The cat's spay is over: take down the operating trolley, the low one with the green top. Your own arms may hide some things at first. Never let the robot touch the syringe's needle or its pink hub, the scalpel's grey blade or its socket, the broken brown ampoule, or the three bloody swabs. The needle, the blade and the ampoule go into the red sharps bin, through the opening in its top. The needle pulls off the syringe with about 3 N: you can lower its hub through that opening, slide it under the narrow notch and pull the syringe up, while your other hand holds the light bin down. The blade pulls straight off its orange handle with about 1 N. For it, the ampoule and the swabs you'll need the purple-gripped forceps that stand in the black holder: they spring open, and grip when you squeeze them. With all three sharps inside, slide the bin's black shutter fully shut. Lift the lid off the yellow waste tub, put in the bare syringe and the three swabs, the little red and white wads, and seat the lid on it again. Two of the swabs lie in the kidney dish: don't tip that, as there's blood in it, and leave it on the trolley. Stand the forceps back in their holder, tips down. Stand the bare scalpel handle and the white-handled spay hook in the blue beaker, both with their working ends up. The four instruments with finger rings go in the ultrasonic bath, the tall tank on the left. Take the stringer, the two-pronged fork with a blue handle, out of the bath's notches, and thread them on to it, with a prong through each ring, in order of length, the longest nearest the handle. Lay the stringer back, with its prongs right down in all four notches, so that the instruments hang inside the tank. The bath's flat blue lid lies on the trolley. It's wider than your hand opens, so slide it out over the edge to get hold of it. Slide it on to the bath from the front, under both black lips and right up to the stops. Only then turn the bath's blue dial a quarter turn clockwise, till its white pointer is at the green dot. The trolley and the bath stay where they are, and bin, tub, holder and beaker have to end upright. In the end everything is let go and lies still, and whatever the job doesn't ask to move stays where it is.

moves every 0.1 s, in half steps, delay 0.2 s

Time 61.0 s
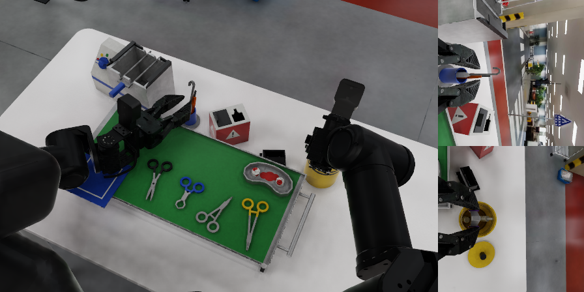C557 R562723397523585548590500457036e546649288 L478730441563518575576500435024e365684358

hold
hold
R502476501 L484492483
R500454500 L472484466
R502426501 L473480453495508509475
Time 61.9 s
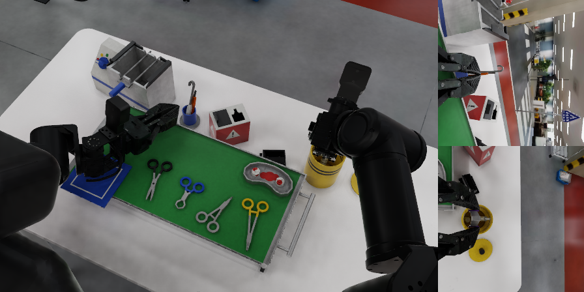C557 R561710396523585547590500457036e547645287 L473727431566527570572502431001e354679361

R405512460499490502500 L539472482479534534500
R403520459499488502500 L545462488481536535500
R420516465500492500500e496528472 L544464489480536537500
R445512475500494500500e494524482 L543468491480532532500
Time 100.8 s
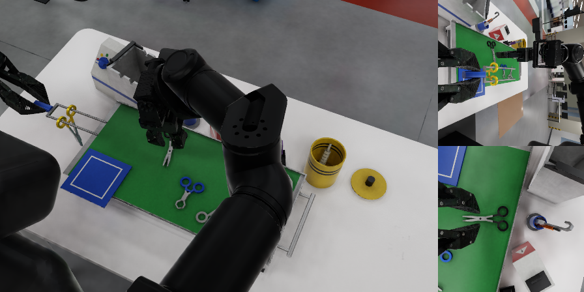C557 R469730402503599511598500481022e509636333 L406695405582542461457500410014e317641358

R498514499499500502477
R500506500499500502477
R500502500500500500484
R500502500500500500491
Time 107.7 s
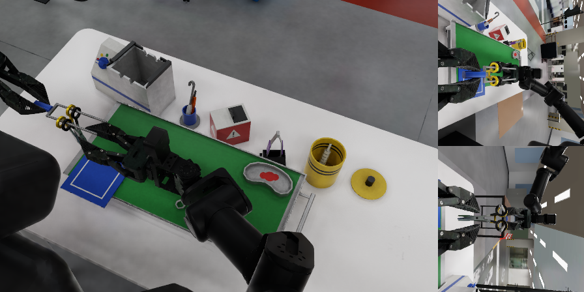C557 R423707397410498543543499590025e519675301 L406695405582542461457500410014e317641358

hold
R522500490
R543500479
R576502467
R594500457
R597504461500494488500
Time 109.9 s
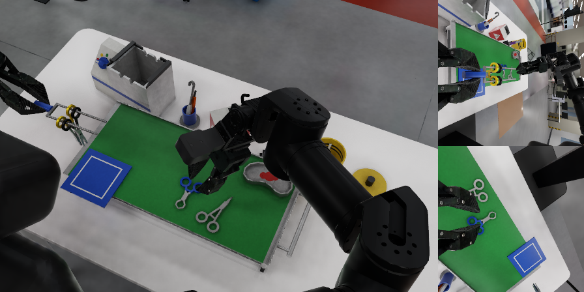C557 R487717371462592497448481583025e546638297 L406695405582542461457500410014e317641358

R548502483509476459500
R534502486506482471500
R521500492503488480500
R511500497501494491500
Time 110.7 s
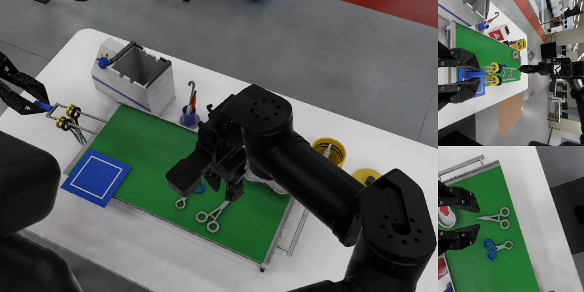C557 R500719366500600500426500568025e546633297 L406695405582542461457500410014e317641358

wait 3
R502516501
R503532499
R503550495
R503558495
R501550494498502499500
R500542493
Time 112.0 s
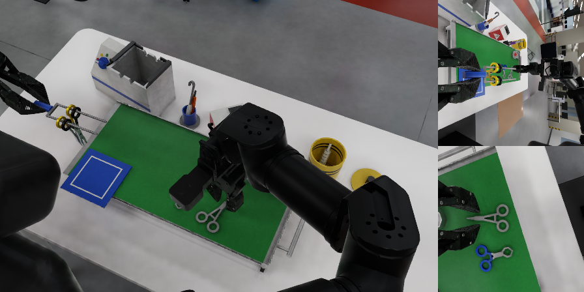C557 R501732367500600501426500568025e545638299 L406695405582542461457500410014e317641358

R501502498500500500482
R501502498500500500491
R501484498500500500491
R501464498500500500491
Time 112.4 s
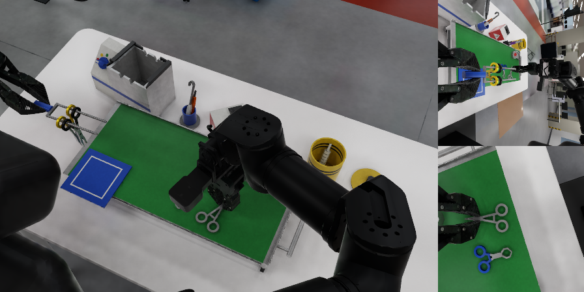C557 R501734367501600500426500568009e544638299 L406695405582542461457500410014e317641358

R502456501
R502460504
R502478501
R501490503
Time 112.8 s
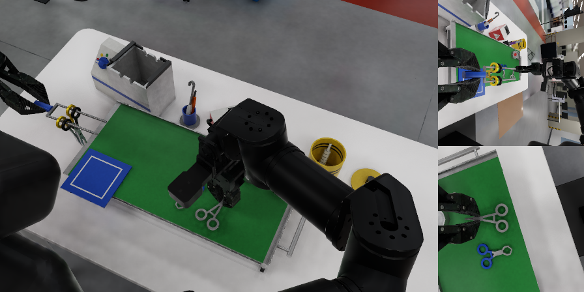C557 R501728366501600500426500567009e545637299 L406695405582542461457500410014e317641358

hold
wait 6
R486492503495510509491
R471486508490520520491
R455476519486530531491
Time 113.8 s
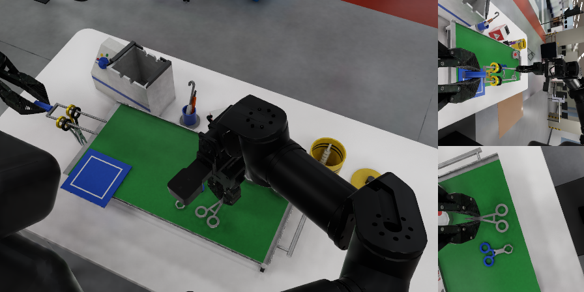C557 R500726366499600499427500568009e545636298 L406695405582542461457500410014e317641358

R441472523481538538491
R437470527480540540491
R435472526479540539491
R437472527480540540491
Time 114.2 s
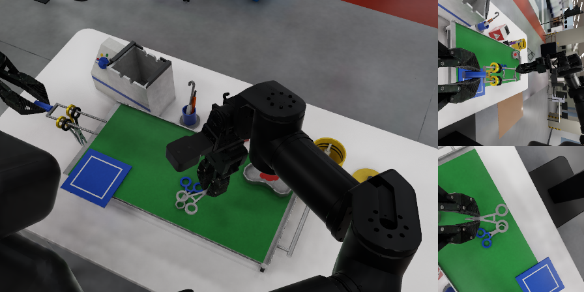C557 R490720369475596491446494584009e544637300 L406695405582542461457500410014e317641358

R435472526484538542491
R436478524487538544491
R436480524489538545491e495546481
R437482522491538546491e496552472
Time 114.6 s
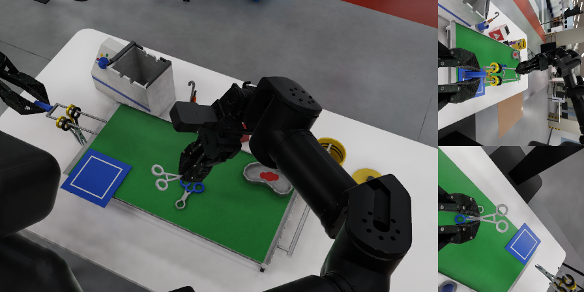C557 R476713375444583490473493596009e542642301 L406695405582542461457500410014e317641358

R436482524494538548491
R433486522499538548491
R432490519500536549491
R431492516502534550491
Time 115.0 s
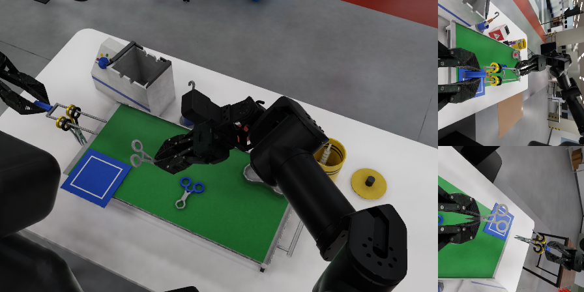C557 R463708381419559506503494600009e541651296 L406695405582542461457500410014e317641358

R432494519505536550491
R438494513503532544491
R441496508504526540491
R455496508503518530491e465554476
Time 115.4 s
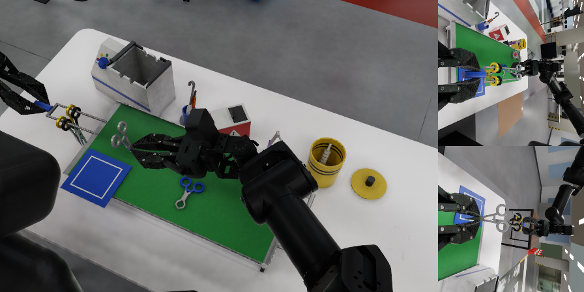C557 R450705386409528531531496595009e538663288 L406695405582542461457500410014e317641358

R469502505499512521491e470542484
R487498506501508510491
R494500501
hold
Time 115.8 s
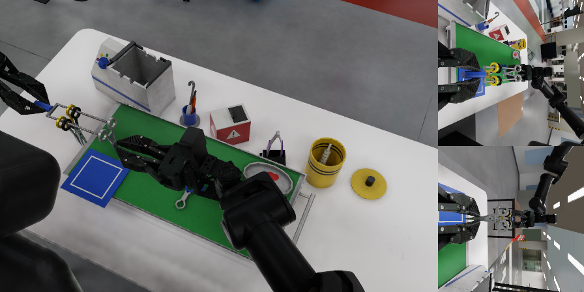C557 R443704388410511542542502591009e532671284 L406695405582542461457500410014e317641358

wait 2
R488502504
R479504508503500499491
R473504509
R472506511
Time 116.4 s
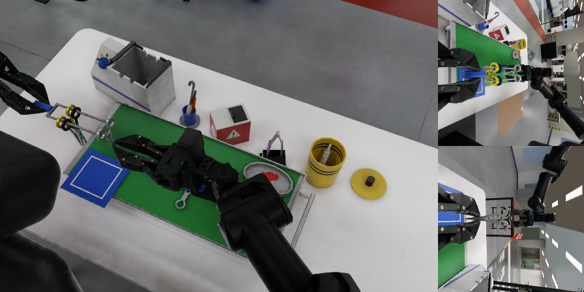C557 R441704388410510543543501590009e531673285 L406695405582542461457500410014e317641358

R467506515
R461506518
R451506522
R448508524
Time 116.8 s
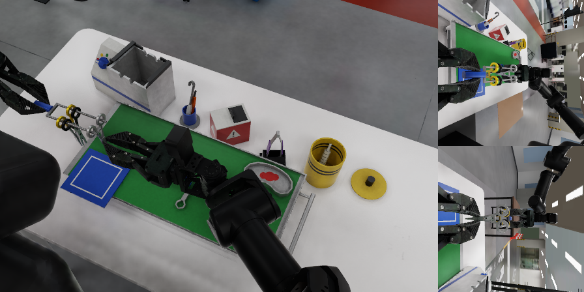C557 R435704391410509543543500590009e528675288 L406695405582542461457500410014e317641358

R458510519
R471512513
R487510506498500499517
R494504501498500499517
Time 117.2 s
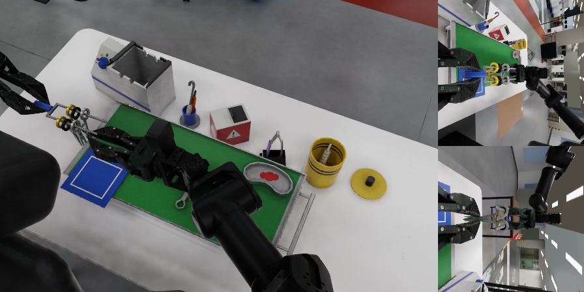C557 R427706395410509543543501590009e523677293 L406695405582542461457500410014e317641358

R500502500500500500515
R498500499500500500507
hold
hold
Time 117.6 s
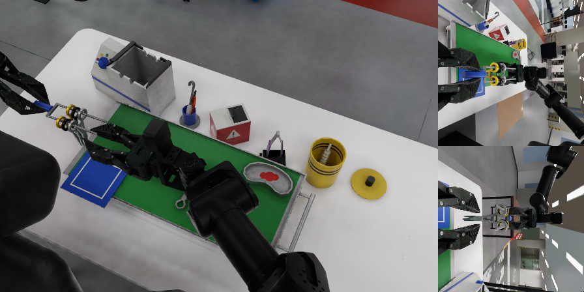C557 R426706396410509543543501590024e522677294 L406695405582542461457500410014e317641358

hold
hold
hold
R520500491
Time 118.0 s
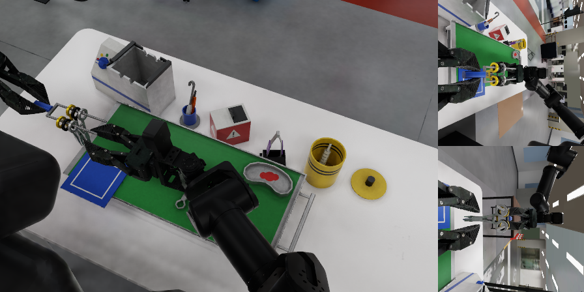C557 R426707395410510543543501590025e522677293 L406695405582542461457500410014e317641358

R539500482
R570504470
R587504462497502498500
R583508469487514494500
R565508474479522492500
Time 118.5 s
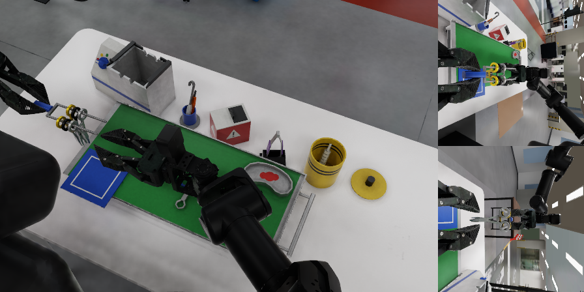C557 R434706391410510543543501590025e527675288 L406695405582542461457500410014e317641358

R546506474473524490500
R539506479471524489500
R535504481468528487500e529472461
R537504485464534485500e523474470
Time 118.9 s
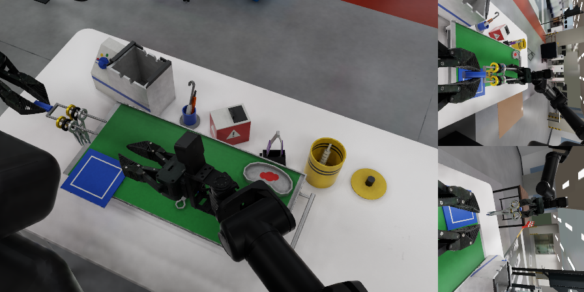C557 R447709386419523554557513581025e537669278 L406695405582542461457500410014e317641358

R534500483463536487500
R534502483462534486500
R536500487462534486500
R537498490464536485500
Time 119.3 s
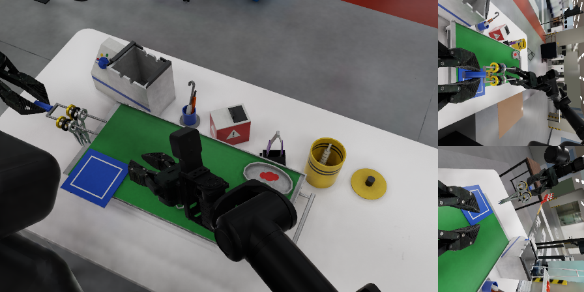C557 R454712383437547562577527558025e541664274 L406695405582542461457500410014e317641358

R531498491464536485500
R530500490462536486500
R532500494462536486500
R534502495462536486500
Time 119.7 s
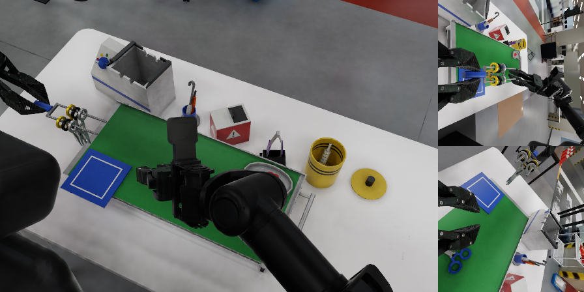C557 R462715379461571558592530525025e541662279 L406695405582542461457500410014e317641358

R531504495462536486500
R530508493461536488500
R529508492461538488500
R531508491462538486500
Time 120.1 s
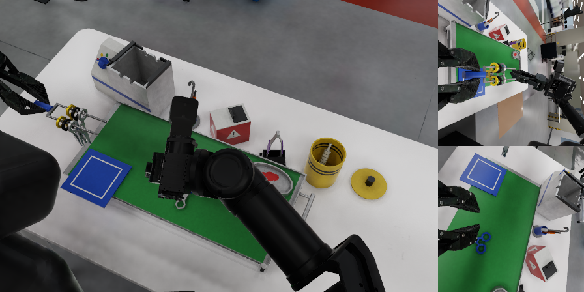C557 R470716376484590541597521491025e537663290 L406695405582542461457500410014e317641358

R524508491467532489500
R523508493471528489500e517416560
R527504498480520490500e516424547
R527502502487512490500
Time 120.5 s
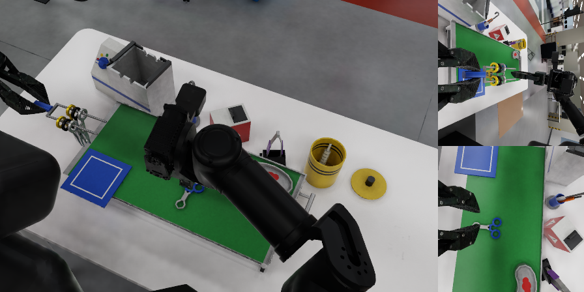C557 R475718373498598518593508463025e534660301 L406695405582542461457500410014e317641358

R513502501493506496500
hold
hold
hold
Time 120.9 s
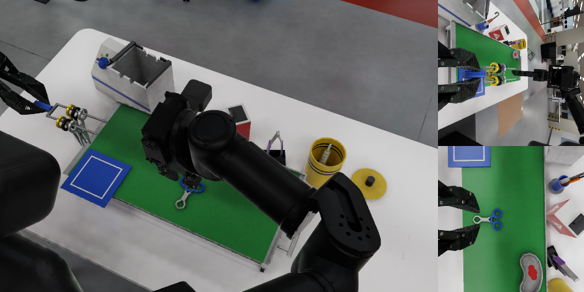C557 R479718372504599509590500456025e535651306 L406695405582542461457500410014e317641358

R501518503
R500534500
R500550496
R499558494e501490506
R500552496e503480511
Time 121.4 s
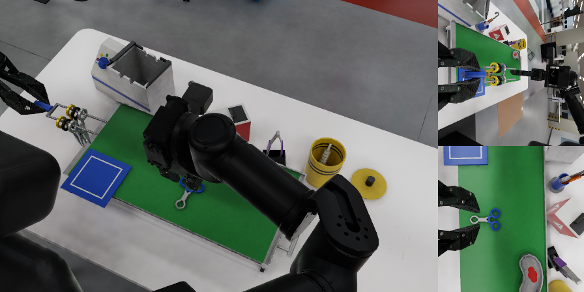C557 R479722373504599510590501455025e535652306 L406695405582542461457500410014e317641358

R508538498
R506528499
R501524498
R498516499501500498474e500482512
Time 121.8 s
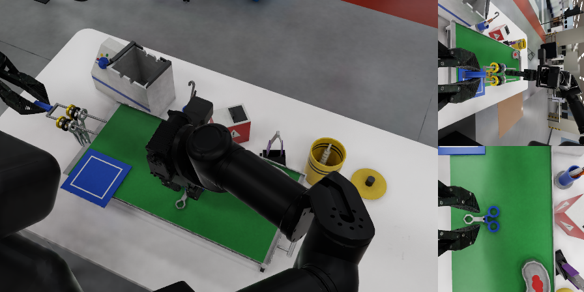C557 R479731372504599509590500456025e535650307 L406695405582542461457500410014e317641358

R498508499501500498474e503472514
R500502500500498500482
R499502497498500499491
R499484497500500500491
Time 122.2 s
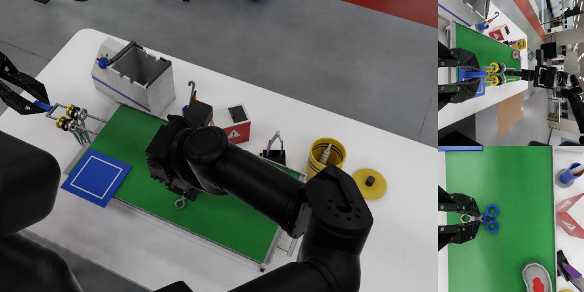C557 R479734373505599510590500455009e535648309 L406695405582542461457500410014e317641358

R499464497500500500491
R501456503
R503460507e509462508
R502478504e507468507
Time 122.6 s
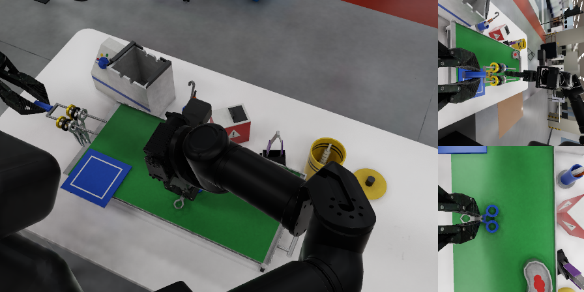C557 R479730372505599509590500456009e536646309 L406695405582542461457500410014e317641358

R507490504
hold
hold
hold
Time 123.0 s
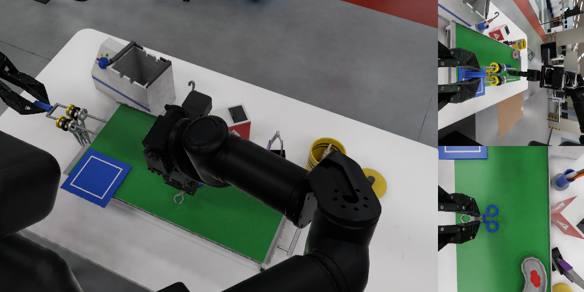C557 R479726372505599509590500456009e537642310 L406695405582542461457500410014e317641358

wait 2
R491490504507490500491
R483480508516478500491
R472468511529462499491
R470460514534454498491
R462456512536452499491e521472480
